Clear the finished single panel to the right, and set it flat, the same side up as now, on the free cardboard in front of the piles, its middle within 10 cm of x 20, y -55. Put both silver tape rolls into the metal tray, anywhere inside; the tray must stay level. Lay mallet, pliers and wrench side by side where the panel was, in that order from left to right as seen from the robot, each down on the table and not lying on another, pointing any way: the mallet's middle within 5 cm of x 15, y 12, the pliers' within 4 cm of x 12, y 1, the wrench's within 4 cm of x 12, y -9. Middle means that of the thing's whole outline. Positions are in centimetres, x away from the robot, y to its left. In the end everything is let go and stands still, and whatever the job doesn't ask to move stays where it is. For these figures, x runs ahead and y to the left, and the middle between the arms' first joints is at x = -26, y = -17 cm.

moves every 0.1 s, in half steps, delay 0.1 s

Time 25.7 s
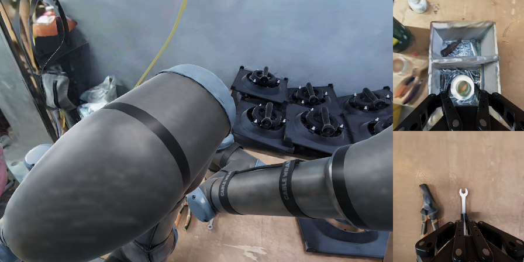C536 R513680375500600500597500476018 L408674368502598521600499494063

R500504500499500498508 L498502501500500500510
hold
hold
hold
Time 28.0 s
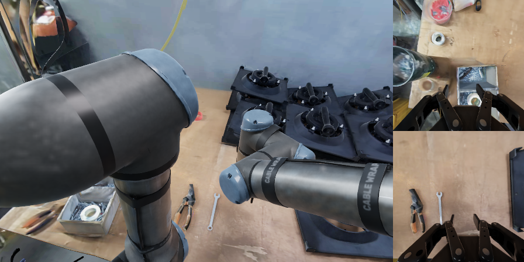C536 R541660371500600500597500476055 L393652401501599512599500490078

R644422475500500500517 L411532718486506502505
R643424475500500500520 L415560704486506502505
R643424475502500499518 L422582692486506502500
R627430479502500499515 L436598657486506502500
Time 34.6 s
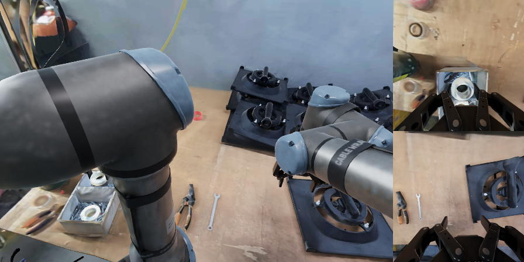C536 R573643365500600500597500476087 L410665396500600500600500494059

L501564502
L501544502
L500526500500500500514
L500516500500500500510
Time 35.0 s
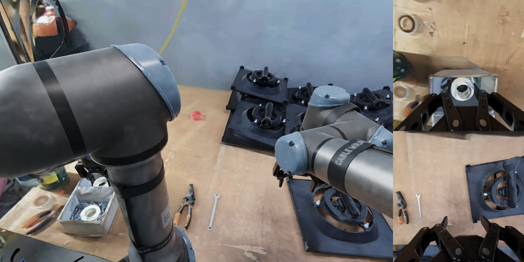C536 R573643365500600500597500476087 L410673396500600500600500495059

L500510500500500500510
L500506500500500500510
L500504500500500500510
hold
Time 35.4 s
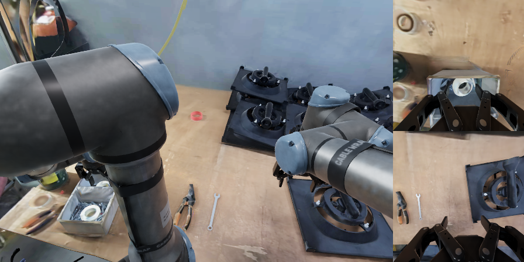C536 R573643365500600500597500476087 L410673396500600500600500495069

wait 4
L500494500
L500488500
L500450500
L500412500
L505396534506502500500
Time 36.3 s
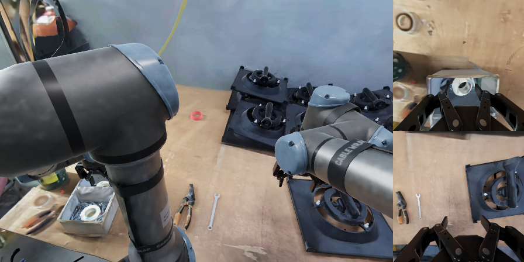C536 R573643365500600500597500476087 L410669396500600500600500495069

L512394565512502499500
L523412622518504499500
L534430669520504499500
L543452706522504498494
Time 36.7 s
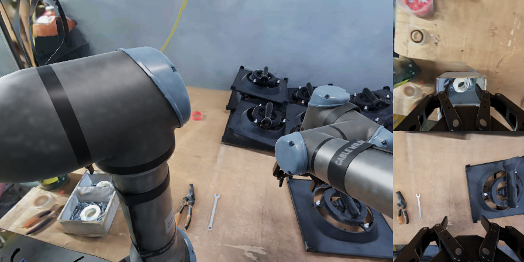C536 R573643365500600500597500476087 L412659405500600505600500493069

L549470729520504497494
L549482736520504497491
L550490733520504499490
L550494731520504499492
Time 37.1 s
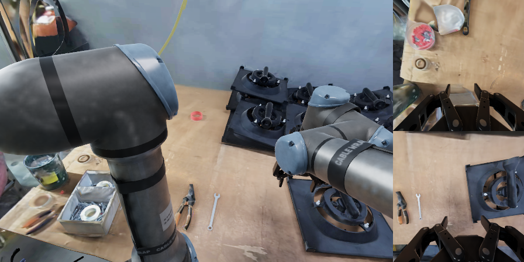C536 R573643365500600500597500476087 L417656432502599513600499492063

L550496731522504498495
L549498729522504498494
L549498729522504498500
L550500731522504498495
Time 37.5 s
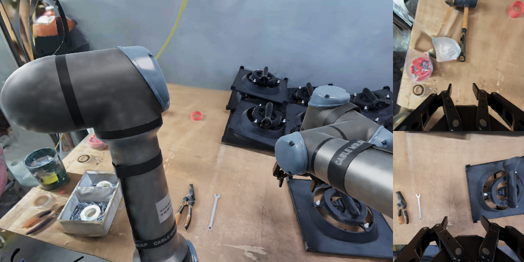C536 R573643365500600500597500476087 L423656459503598521600500490058

L551500735522504498495
L551506735520504497494
L549512736520504497495
L547524730520504497495
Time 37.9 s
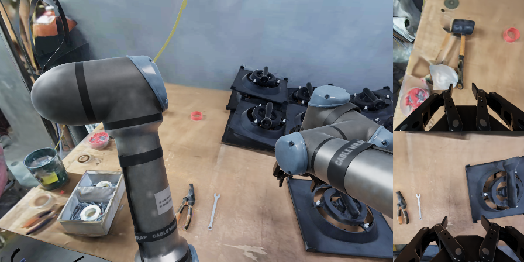C536 R573643365500600500597500476087 L428656487504595530599500489054

L547536722522504498500
L541544692520504499500
L535548665518504499500
L527538619514502498500
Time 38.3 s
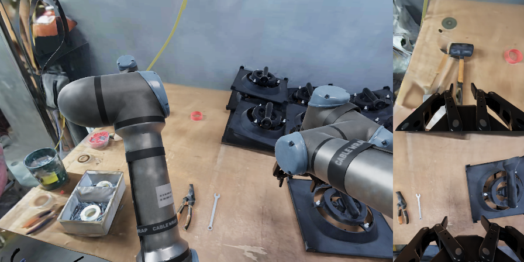C536 R573643365500600500597500476087 L433661512505593537599500487050

L519530582510502499500
L511518549508500498500
L506510528
L504504515
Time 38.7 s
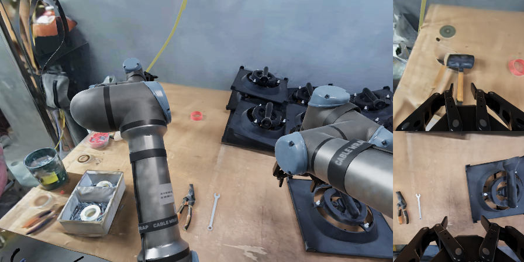C536 R573643365500600500597500476087 L435665522506591541599500486050

L502500508
L502498506
L501496504
L501496504
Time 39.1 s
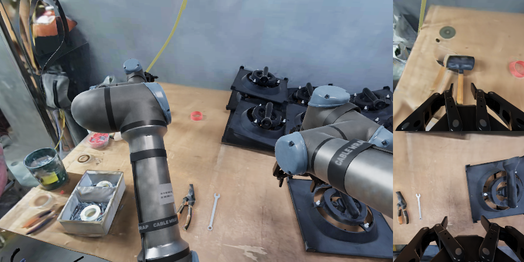C536 R573643365500600500597500476087 L435665523506591542599499487050

L501496502
hold
L501500502500504500500
L499500502500508500500
L499520513500508500500
L500540521500506500500
L500564531
L502582539
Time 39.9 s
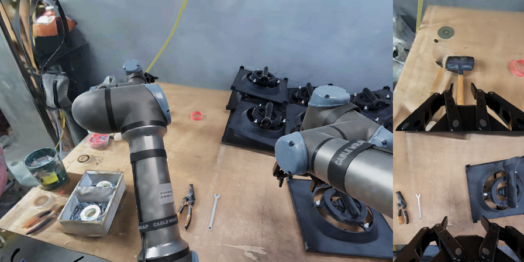C536 R573643365500600500597500476087 L436668524507591541599499484050

L505580540
L506572536
L506552528
L503534518
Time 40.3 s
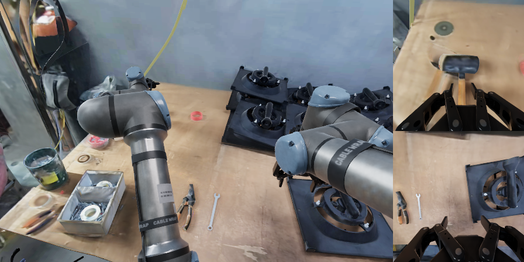C536 R573643365500600500597500476087 L436678528508591541599499483050

L501520512500500500460
L502510508500500500460
L501504504500500500460
hold
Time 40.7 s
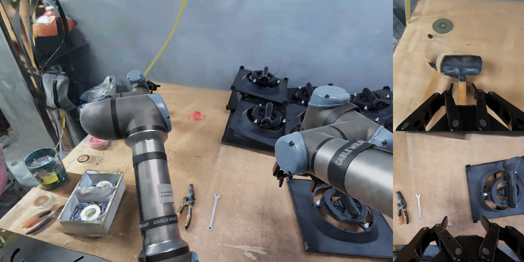C536 R573643365500600500597500476087 L436680530508591541599499483041

L501500502500500500460
L501500502500500500473
L501498502500500500478
L501498502500500500478
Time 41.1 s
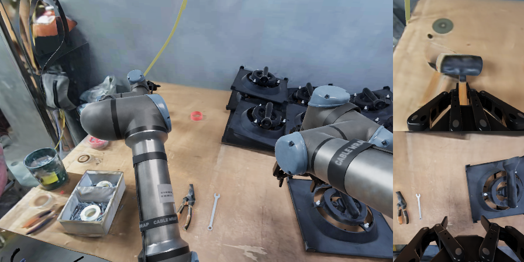C536 R573643365500600500597500476087 L436680530507591541599500483021

L500498500500500500478
hold
L500492500
L500484500
L505460486
L508438471
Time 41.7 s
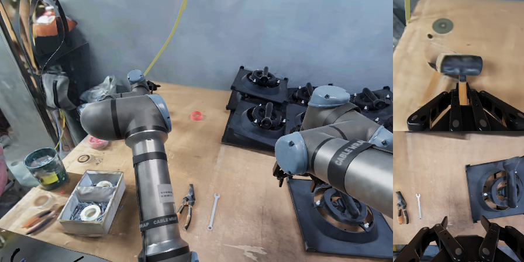C536 R573643365500600500597500476087 L436680529508591541599499483021

L521418428500502500490
L534408389
L547418342
L559430307502504501490
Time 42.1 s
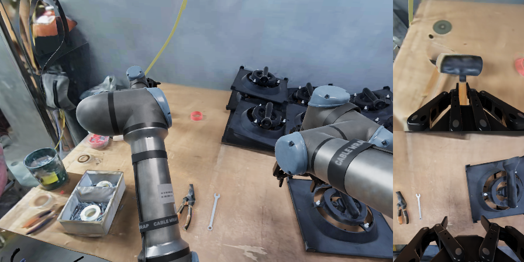C536 R573643365500600500597500476087 L439672520508591540599499483021

L565450285
L568466274
L569478269
L569484269
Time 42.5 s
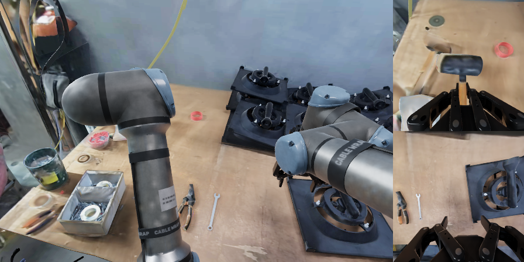C536 R573643365500600500597500476087 L448666491508591541598500482021

L567488270502502499490
L567490270
L566492272
L567494272502504499490
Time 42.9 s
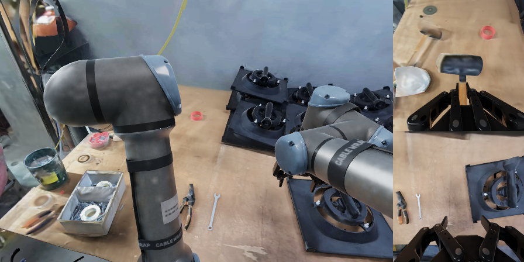C536 R573643365500600500597500476087 L454666467508591541598500481021

L568498267
L569504263
L568516267
L568526274
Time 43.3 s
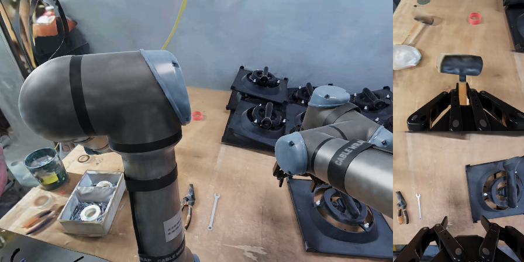C536 R573643365500600500597500476087 L463666439509591541598499480021

L558536305
L548542335
L534536383500502500490
L522528421
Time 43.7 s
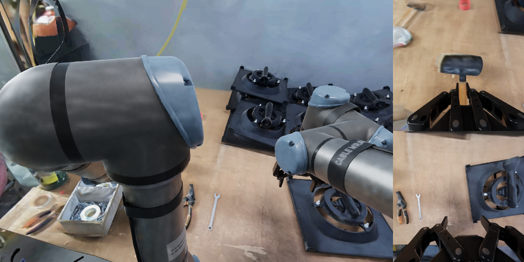C536 R573643365500600500597500476087 L469671416509591541598499480021

L514516455
L508508477
L506502490
hold
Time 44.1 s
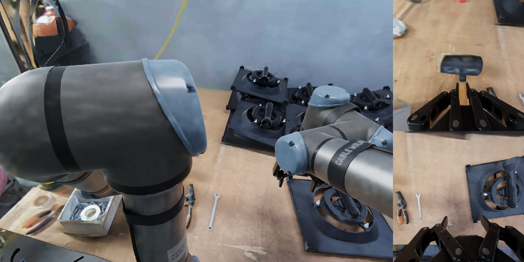C536 R573643365500600500597500476087 L471673410509591540598499479021

hold
hold
hold
hold
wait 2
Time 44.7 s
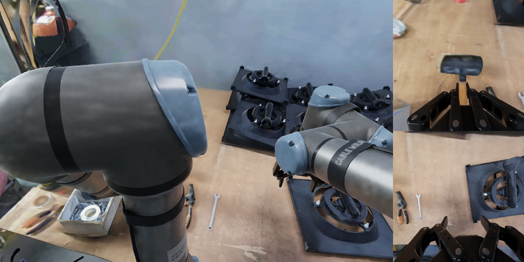C536 R573643365500600500597500476087 L471673411509591541598500479021

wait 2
L498502501
hold
L498510501
L498516501
L498526501
L499534498
L499534498
L499534498
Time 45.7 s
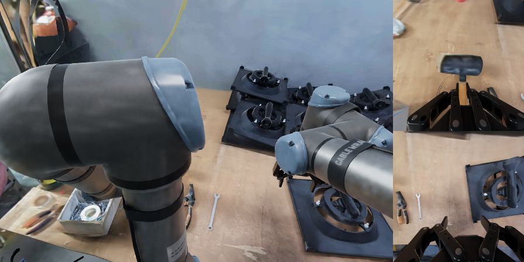C536 R573643365500600500597500476087 L471675411509591541598500479021

L499526498
L499520498
L499514498500500500524
L499510498500500500524
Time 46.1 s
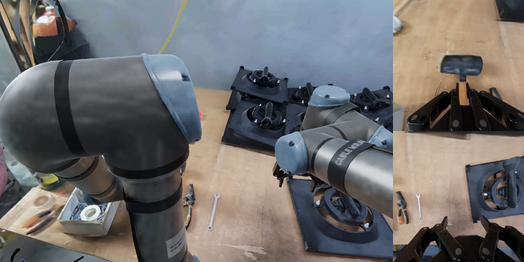C536 R573643365500600500597500476087 L471678411509591541598500479021

L500506500500500500524
L500504500500500500524
L499504498500500500523
L499504498498500501508
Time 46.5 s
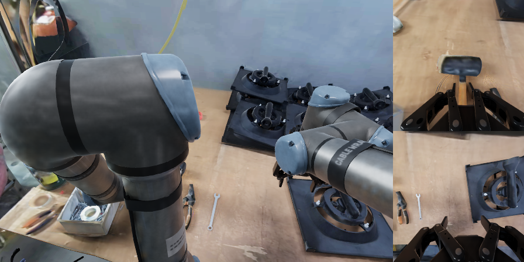C536 R573643365500600500597500476087 L471678411509590542598500479045

L499504498
L499504498
L499504498
L499504498
hold
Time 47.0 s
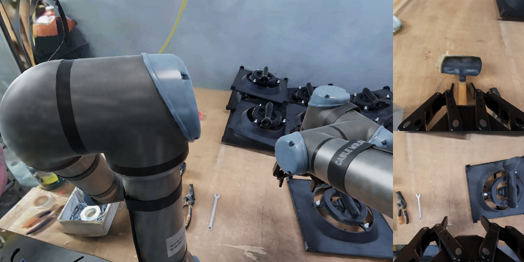C536 R573643365500600500597500476087 L471679411509591541598500479046

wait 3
L499496496
L498490494
L495458481
L491430469
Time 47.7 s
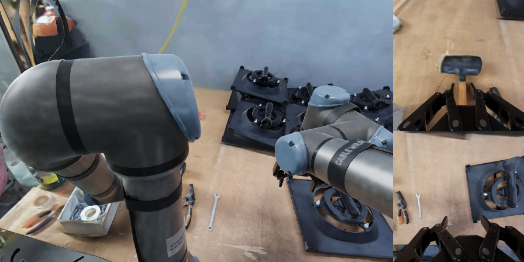C536 R573643365500600500597500476087 L471678410509591541598500479046

L478386452502500499516
L469352440502500499516
L461346440502500499538
L455350444500500500538
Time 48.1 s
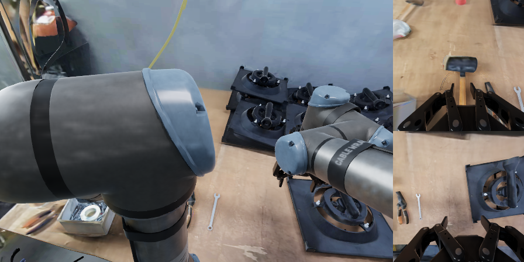C536 R573643365500600500597500476087 L468664405509591541598500479054

L462382461500500500533
L470414473500500500525
L481446483500500500517
L489470491
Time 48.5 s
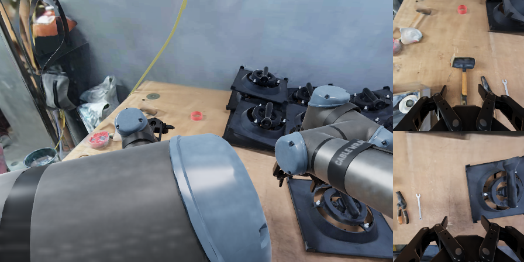C536 R573643365500600500597500476087 L464651400509591541598500479085

L495484495
L498492499
L498494501
L498496501
